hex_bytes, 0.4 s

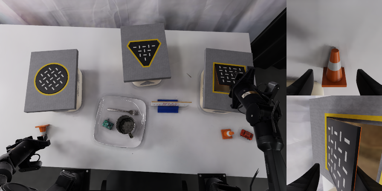R 353 644 254, 9 67 74, -10 75 -66, 45. L -473 802 41, -7 88 47, -99 -1 -13, 58. Camera 859, -1 96 29, 100 1 0

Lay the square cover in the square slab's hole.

80B7FA84E6A57FA7FF4B08008008008008008006E7
